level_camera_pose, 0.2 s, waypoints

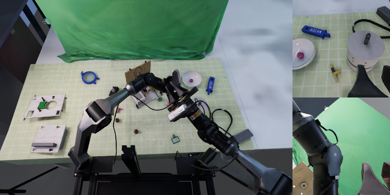R 98 550 361, -61 -25 75, 60 -76 24, 21. L 178 737 442, 79 61 3, 1 4 -100, 28. Camera 934, 0 87 49, 100 0 0
R525637340439475575560424524021 L544684361579561503501504400028

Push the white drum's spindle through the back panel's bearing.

R525637340439474575561424523021 L556691356581559502500504400028
